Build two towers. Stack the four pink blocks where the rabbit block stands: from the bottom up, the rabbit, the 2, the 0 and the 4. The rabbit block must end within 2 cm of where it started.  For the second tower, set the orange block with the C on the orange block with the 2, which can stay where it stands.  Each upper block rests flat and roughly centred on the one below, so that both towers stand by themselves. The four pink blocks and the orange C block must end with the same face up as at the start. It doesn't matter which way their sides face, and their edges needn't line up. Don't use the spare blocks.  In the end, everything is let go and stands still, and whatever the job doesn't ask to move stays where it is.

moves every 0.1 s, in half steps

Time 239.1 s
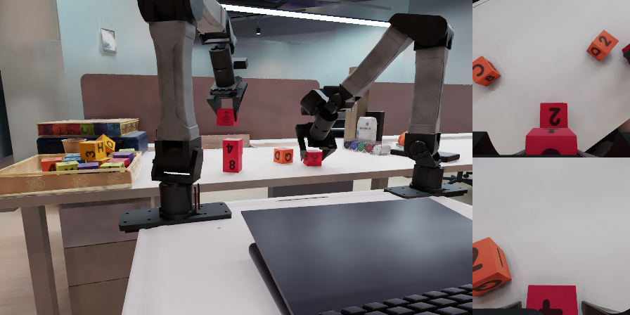C511 R568551490496564577600499506074 L493517458515584552596501472046

L505504504503496497490
L503496503
L503494503
L502494501
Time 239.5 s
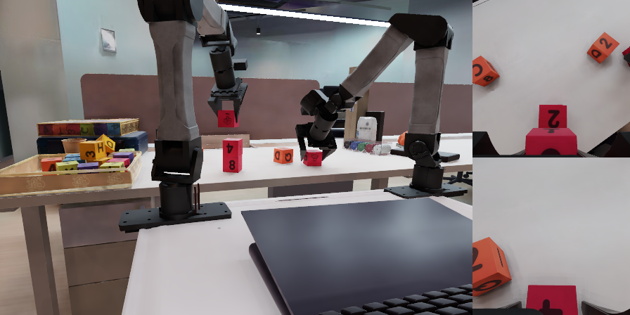C511 R568551490496564577600499506074 L493517459515583553596500473046

L501496498
L499496498
L497498497
L497496497
L497498497
L499498498
L499498498
L495466482504500499490
L493434467509500498490
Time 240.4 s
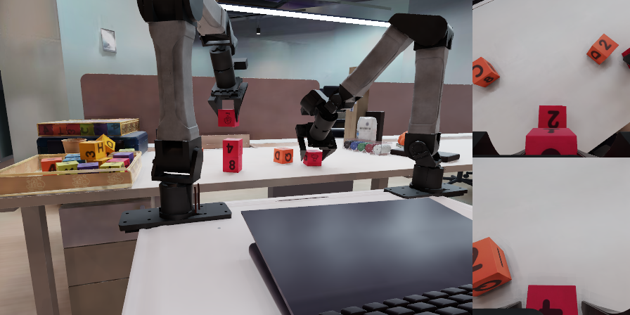C511 R568551490496564577600499506074 L493517459515583554596500473046

L492430458509500498490
L492440456
L497486470
L499528481
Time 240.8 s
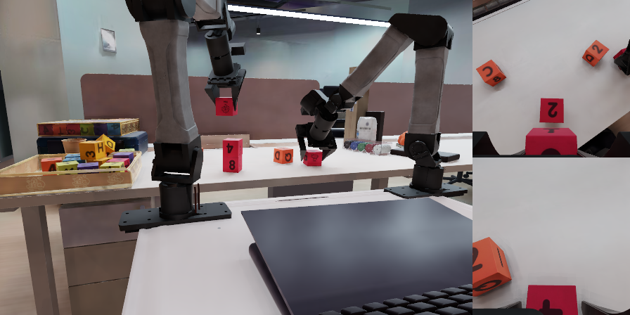C511 R568551490496564577600499506074 L492508454516579559596501473046

L500538487
L500534492498500499490
L504524507498500499490
L507528517496500499490
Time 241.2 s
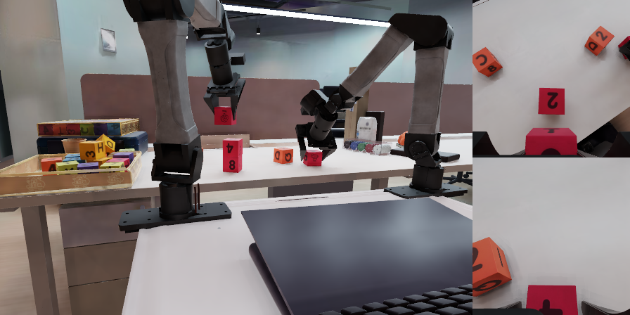C511 R568551490496564577600499506074 L491515450515582555596501473046

L507522517
L507522512
L505520510
L504518507
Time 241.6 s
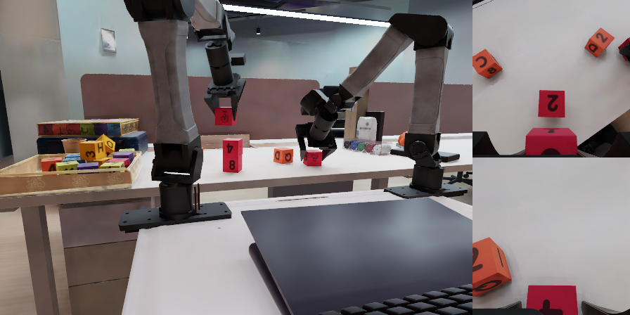C511 R568551490496564577600499506074 L492515451515582556596501473046

L504518507
L504518507
L505516506
L503508503
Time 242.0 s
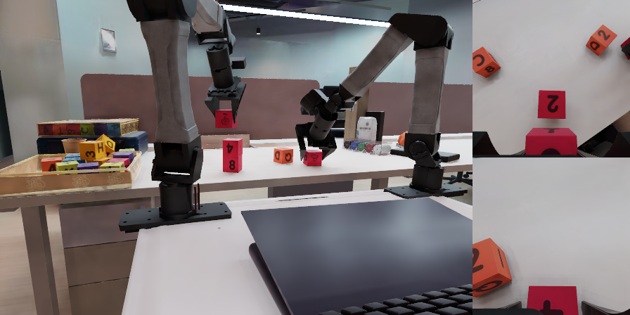C511 R568551490496564577600499506074 L492517452514583554596501473046

hold
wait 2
L504482507
L506462514
L510452522
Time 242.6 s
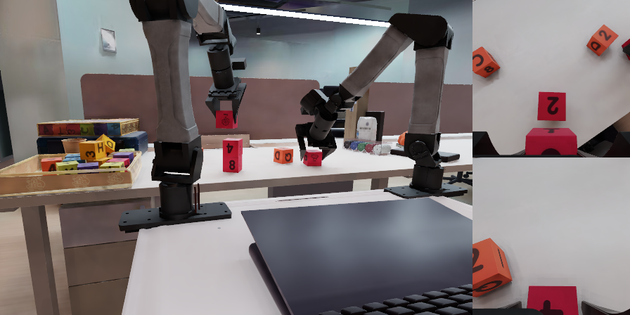C511 R568551490496564577600499506074 L492517454514583554596500474046

L511444524
L511482518501504502490
L509522511497506503490
L506536506495506503490
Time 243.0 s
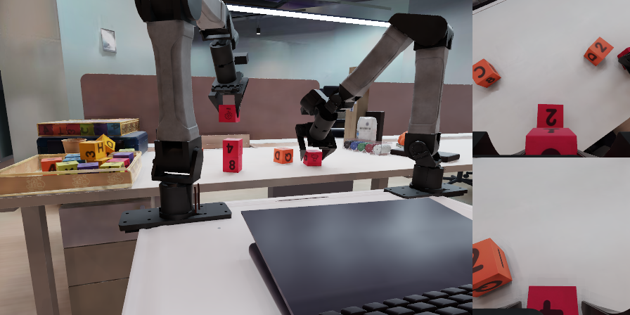C511 R568551490496564577600499506074 L494513458515582555596500473046

L503534505498506501490
L503516505
L503502505504506501490
L503496505504506501490
